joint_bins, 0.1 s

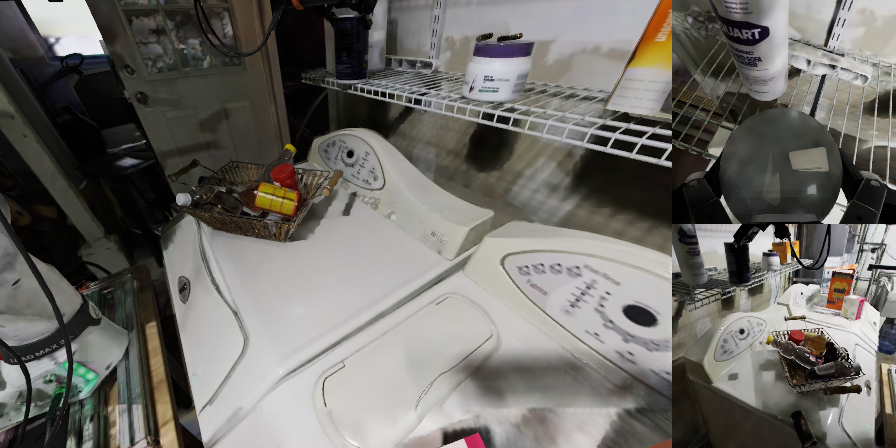R joints 10 10 -5 -87 15 139 -22, 770 102 417, 65 22 -73, 34 -94 2, 88. Camera 277 -535 440, 43 67 -61, 82 -57 -4

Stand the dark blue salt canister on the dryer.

128 128 128 128 128 128 128 254
